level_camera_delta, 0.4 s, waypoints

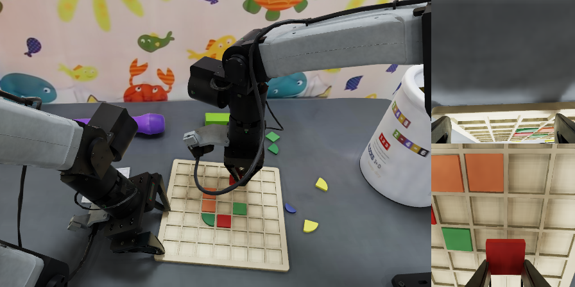R 79 474 393, 5 99 -11, 8 10 99, 24. L -64 500 291, 53 85 2, 2 -4 100, 80. Camera 521, 5 70 71, 100 -6 0

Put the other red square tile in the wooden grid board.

R496513499497499498495 L483520485498502512501
